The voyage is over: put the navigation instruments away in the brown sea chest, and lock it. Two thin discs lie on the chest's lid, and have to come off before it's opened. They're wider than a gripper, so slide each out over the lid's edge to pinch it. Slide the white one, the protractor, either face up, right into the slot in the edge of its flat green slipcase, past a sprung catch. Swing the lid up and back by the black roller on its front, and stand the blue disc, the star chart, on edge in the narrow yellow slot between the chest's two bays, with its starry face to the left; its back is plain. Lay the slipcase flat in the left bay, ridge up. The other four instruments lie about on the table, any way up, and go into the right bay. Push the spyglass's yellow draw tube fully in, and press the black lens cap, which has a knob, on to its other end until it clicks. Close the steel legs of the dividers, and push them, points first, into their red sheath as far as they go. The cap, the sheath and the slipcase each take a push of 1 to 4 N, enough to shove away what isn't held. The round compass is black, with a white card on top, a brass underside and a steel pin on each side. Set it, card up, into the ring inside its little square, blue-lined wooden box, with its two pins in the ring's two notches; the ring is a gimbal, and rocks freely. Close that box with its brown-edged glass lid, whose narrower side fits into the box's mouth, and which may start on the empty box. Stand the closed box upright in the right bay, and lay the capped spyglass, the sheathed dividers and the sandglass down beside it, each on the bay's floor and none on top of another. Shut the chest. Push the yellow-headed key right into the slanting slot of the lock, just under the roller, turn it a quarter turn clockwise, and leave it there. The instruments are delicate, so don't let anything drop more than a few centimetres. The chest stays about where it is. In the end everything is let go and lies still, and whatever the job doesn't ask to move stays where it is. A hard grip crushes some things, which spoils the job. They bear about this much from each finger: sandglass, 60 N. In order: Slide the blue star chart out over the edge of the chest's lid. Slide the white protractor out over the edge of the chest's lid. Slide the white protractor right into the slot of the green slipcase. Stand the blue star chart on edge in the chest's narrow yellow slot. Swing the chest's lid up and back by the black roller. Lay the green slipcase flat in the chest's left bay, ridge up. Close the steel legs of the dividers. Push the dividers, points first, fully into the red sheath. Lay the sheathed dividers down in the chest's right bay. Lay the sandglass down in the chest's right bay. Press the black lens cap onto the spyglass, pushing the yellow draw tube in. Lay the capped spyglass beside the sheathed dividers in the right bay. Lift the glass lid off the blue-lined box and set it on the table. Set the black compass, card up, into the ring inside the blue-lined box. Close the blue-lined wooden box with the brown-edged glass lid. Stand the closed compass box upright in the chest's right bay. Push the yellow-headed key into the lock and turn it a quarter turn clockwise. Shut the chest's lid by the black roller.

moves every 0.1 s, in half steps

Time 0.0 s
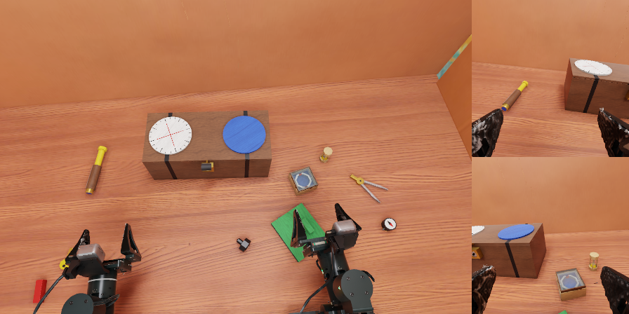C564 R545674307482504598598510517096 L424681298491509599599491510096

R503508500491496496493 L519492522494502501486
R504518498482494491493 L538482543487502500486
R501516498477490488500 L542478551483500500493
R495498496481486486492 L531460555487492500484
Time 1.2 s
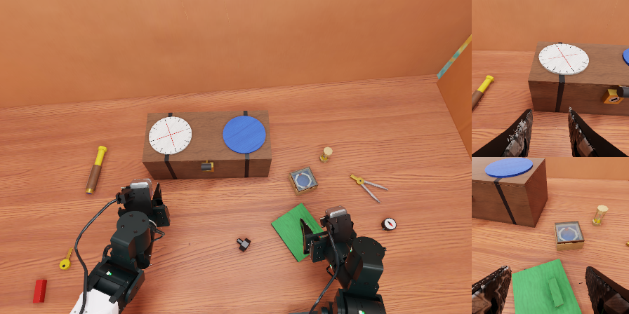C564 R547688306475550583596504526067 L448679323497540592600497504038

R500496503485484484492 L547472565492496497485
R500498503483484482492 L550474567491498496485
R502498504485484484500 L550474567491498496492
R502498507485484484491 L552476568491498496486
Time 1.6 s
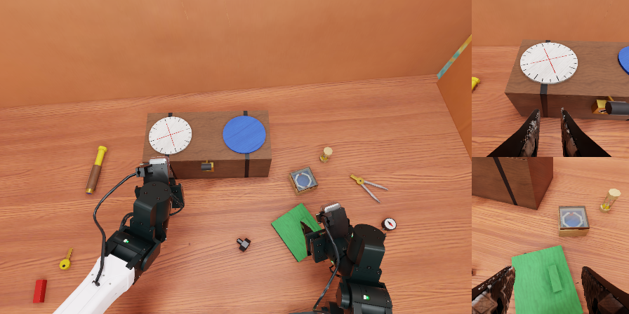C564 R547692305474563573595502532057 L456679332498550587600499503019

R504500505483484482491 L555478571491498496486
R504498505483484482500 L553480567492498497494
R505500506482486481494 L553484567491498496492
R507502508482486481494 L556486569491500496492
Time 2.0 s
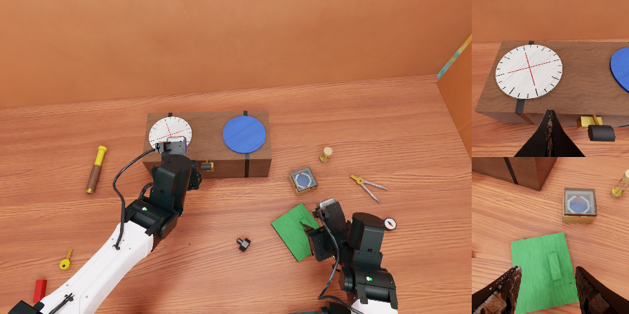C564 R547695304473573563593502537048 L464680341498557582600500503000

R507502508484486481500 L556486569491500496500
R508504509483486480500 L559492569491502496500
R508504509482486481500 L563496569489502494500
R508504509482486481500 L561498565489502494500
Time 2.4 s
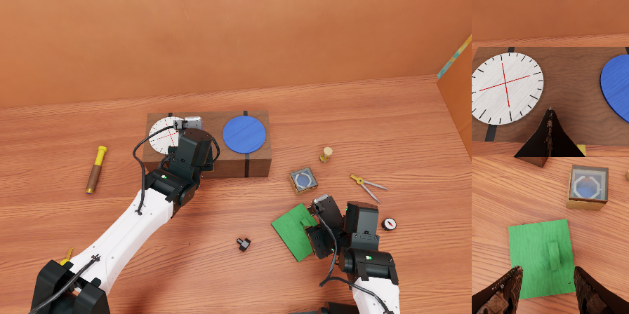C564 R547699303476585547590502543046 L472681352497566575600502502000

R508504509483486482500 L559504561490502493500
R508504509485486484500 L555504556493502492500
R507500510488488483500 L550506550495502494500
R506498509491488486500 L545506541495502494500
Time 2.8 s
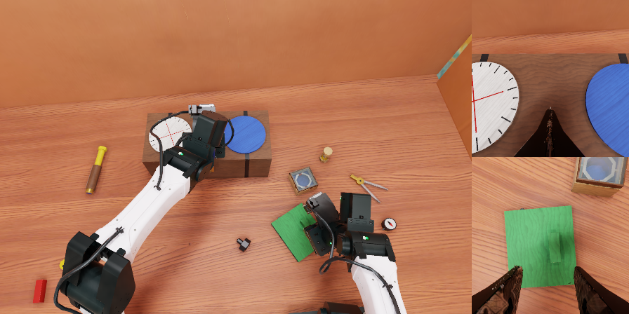C564 R548702303479592534588502548046 L479684360498571570600501501000

R504494511496492489500 L533500529496502495500
R506496512494492491500 L524504521
R504496511493492490500 L520506517
R503498510492490491500 L518512516
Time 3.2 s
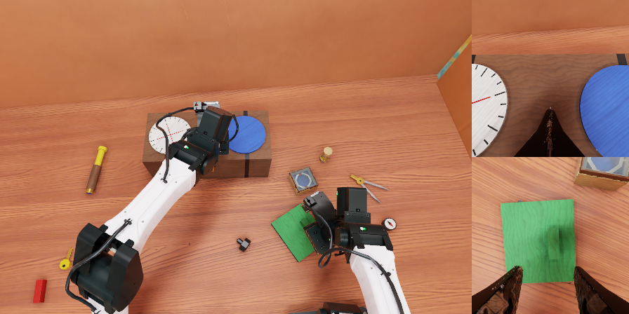C564 R549704303482594529587502549046 L481686362499573569600501501000

R503496510494492491500 L518512516
R503496510494492491500 L519512514
R503496510494492491500 L518512513
R503496512493492492500 L517516510500500497500
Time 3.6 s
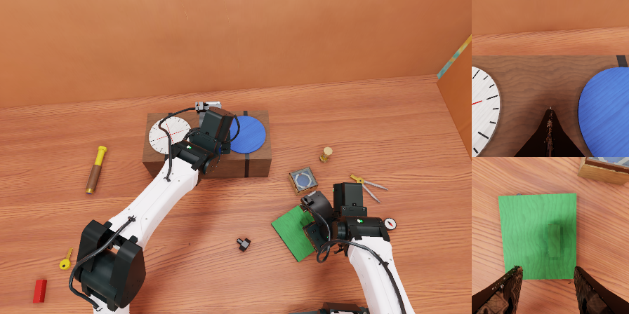C564 R549705302484596523586502551046 L482688363499572569600500501000

R503494512498492493500 L516516509
R502492511501494496500 L514510508
R500490510502494497500 L514500508
R499490512502496497500 L513494510
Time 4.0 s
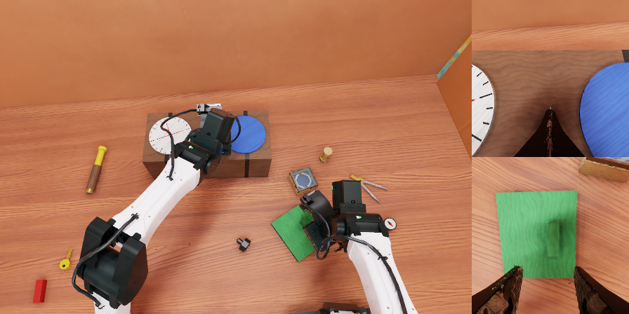C564 R549705302485597520585502552046 L482690363499573568600501501000

R499490512502496497500 L513494510
R500492510 L513494510
R502496504 L511496506
L508498503
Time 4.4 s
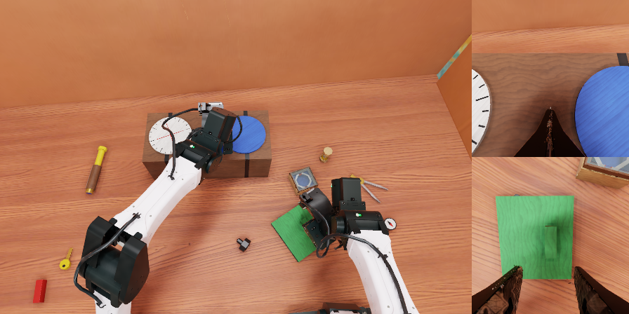C564 R549704304486597521584500554046 L484690364500573569600500501000

L503498502
hold
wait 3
L503506502
L505512504
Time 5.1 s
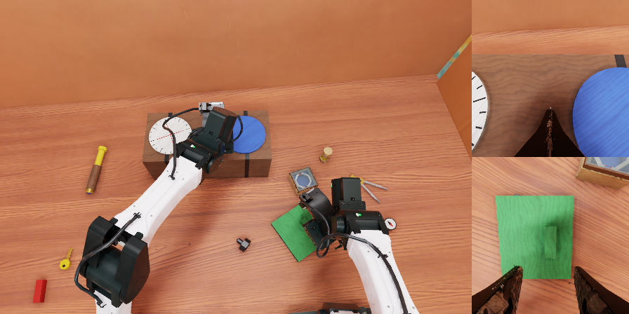C564 R549704304486597521584500554046 L484690365500572569600499501000

L507518500
L508522499500502500500
L520520497
L530522493
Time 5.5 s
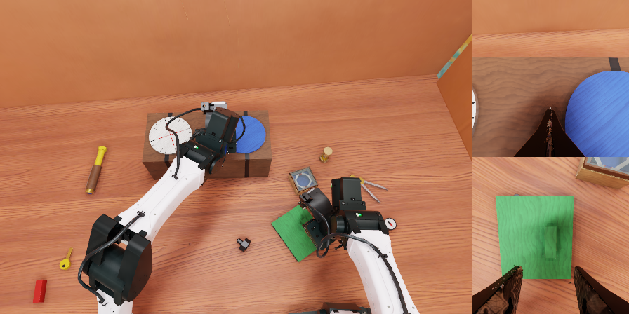C564 R549704304486597521584500554046 L487691366502571571600498500000

L540524493
L545520493
L543522492
L543524492495498504500
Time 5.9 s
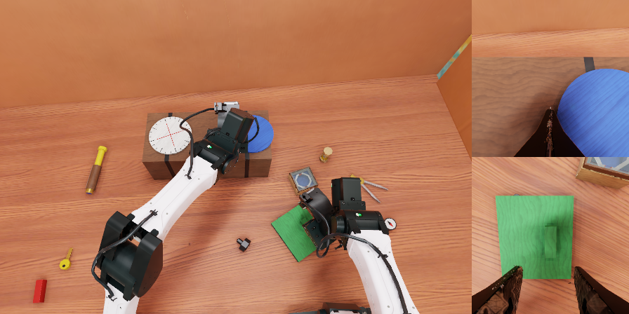C564 R549704304486597521584500554046 L495691366503570571600497499000

L533524492496498505500
L524524491495498504500
L506524492494496505500
L495524494494496505500
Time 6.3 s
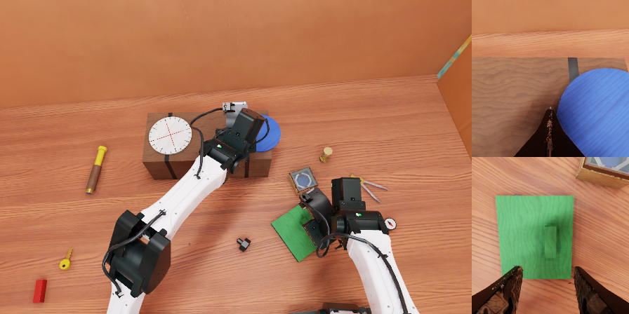C564 R549704304486597521584500554046 L499691366503570571600497500000

L462516494495498504500
L435506494495498506500
L411498489494500505500
L411498489492498507500
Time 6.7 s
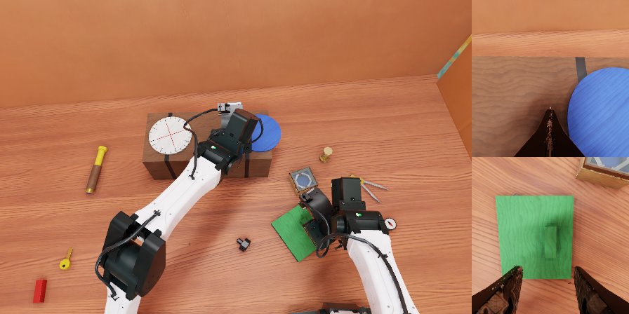C564 R549704304486597521584500554046 L495691366503570571600496500000

L400500493494498508500
L402502492497500508500
L392502487497502508500
L410502488495500506500
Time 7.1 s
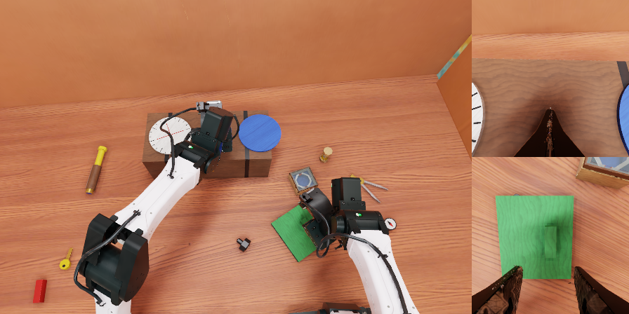C564 R549704304486597521584500554046 L484691367503570571600496500000

L418502486495500506500
L425504484495502506500
L423502483495502506500
L419502485495500506500
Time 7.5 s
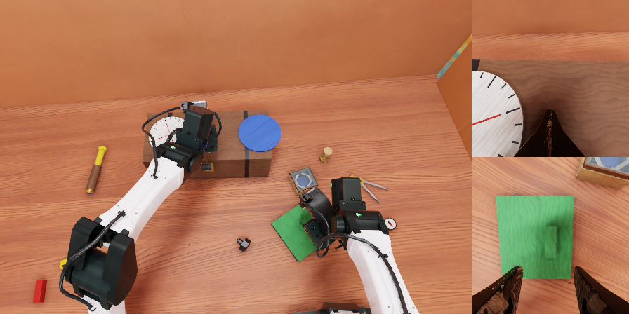C564 R549704304486597521584500554046 L473691367502571570600496501000

L426502485497500508500
L438502483498502506500
L444502481496502505500
L454502481496500505500
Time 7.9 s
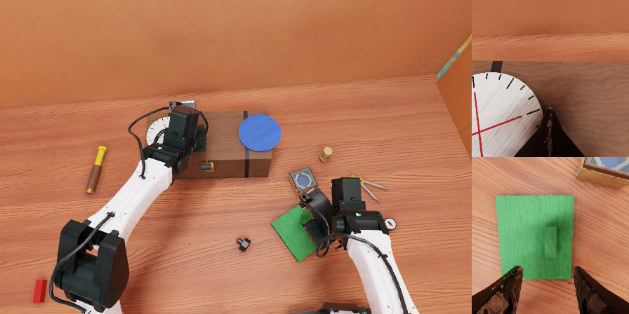C564 R549704304486597521584500554046 L467691367503571571600496500000

L456502482495500506500
L458502483495498506500
L453502483496498505500
L452502481496498505500
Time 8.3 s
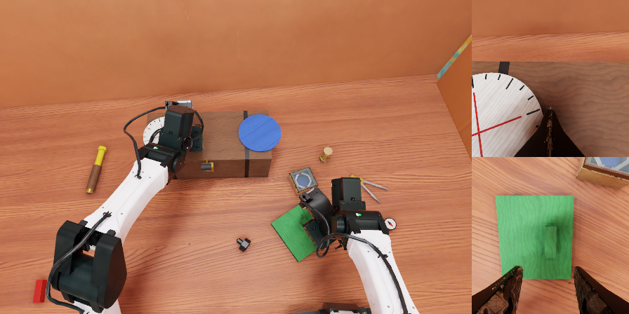C564 R549704304486597521584500554046 L465691367503571570600496499000

L452502481496498505500
L456502482498498506500
L463502483498498506500
L469502482495498506500
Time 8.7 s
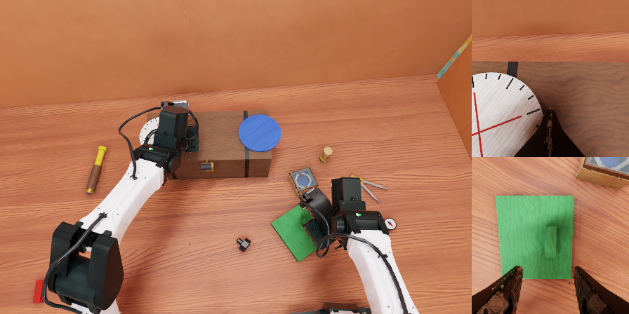C564 R549704304486597521584500554046 L463691367503571571600496499000

L469502482495498506500
L469502482496498505500
L469502482496498505500
L474502485496498505500
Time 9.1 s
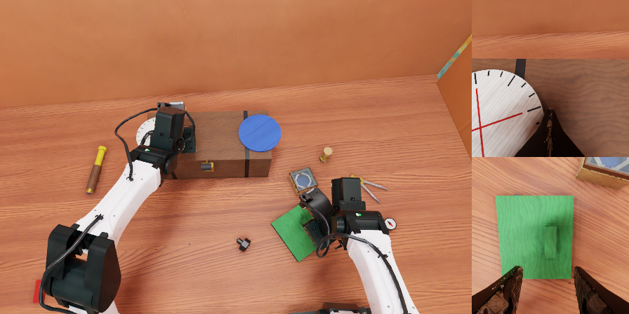C564 R549704304486597521584500554046 L460691366502571570600497500000

L487502490
L495502494
L498502496
hold
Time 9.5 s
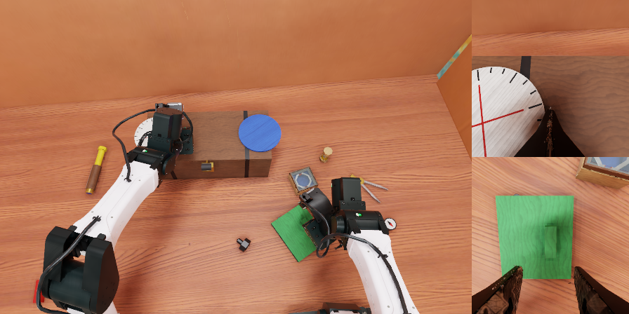C564 R549704304486597521584500554046 L459691365502572570600498500000

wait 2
L504488498
L511476498
L514464501
L517452508
